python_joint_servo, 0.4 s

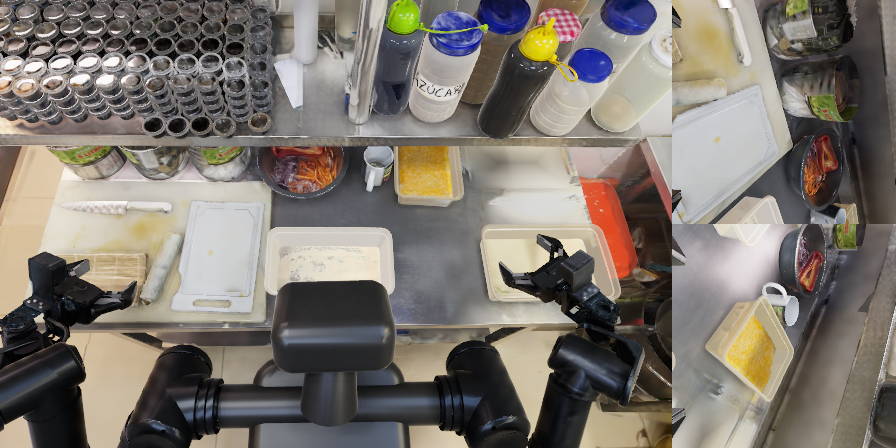R joints 34 -18 -59 -144 -19 40 66, 305 -406 221, 81 44 -40, 53 -83 17, 96. L joints 35 28 74 -153 27 75 -68, 257 428 240, 75 -33 -58, -40 -92 0, 107. Camera -16 3 1067, 41 -2 -91, -1 -100 2
right.servo_j([0.589, -0.321, -1.022, -2.516, -0.327, 0.705, 1.146])
right.gripper.move(0.096)
left.servo_j([0.614, 0.490, 1.298, -2.678, 0.470, 1.307, -1.183])
left.gripper.move(0.107)

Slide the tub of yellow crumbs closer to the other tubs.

right.servo_j([0.517, -0.732, -0.660, -2.400, -0.144, 0.639, 1.053])
right.gripper.move(0.078)
